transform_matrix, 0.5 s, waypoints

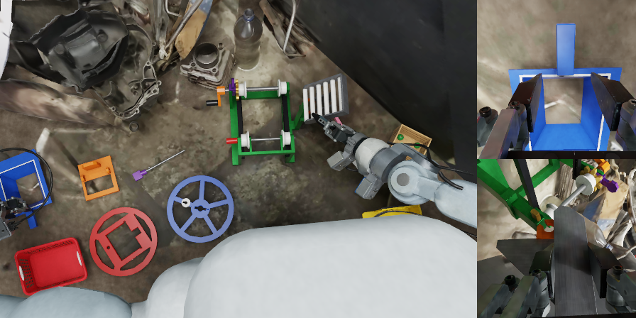R 406 -187 247, 72 48 -50, 3 70 71, 29. L 245 657 94, 0 2 -100, -31 95 1, 46. Camera 104 48 1194, 22 -2 -98, -9 -100 0
right matrix: -0.696 0.027 0.717 0.406 0.525 0.701 0.483 -0.187 -0.490 0.713 -0.502 0.247; gripper: 0.029
left matrix: -0.952 -0.307 0.001 0.245 -0.307 0.951 0.015 0.657 -0.006 0.014 -1.000 0.094; gripper: 0.046

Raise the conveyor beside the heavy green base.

right matrix: -0.693 0.019 0.721 0.416 0.525 0.699 0.486 -0.182 -0.495 0.715 -0.494 0.246; gripper: 0.000
left matrix: -0.952 -0.307 0.002 0.245 -0.307 0.952 0.016 0.657 -0.006 0.014 -1.000 0.094
